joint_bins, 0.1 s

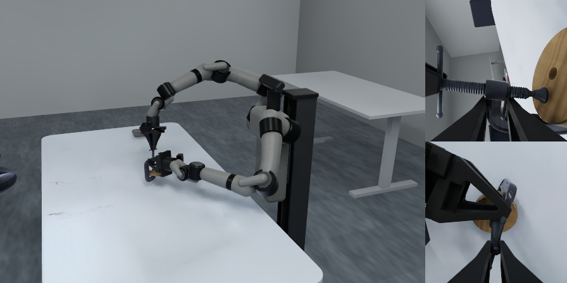R joints -114 20 -105 -62 77 40 -56, 545 -92 160, 8 26 -96, 88 -47 -5, 9. L joints -29 38 -43 -115 -51 -6 -11, 563 -63 107, 59 -79 -14, 0 17 -98, 19. Torso joints 527. Base. Camera 849 1642 823, -29 -89 -34, -95 31 0

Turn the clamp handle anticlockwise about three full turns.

131 138 131 121 99 90 122 0 128 128 128 128 128 128 128 0 128 128 128 128
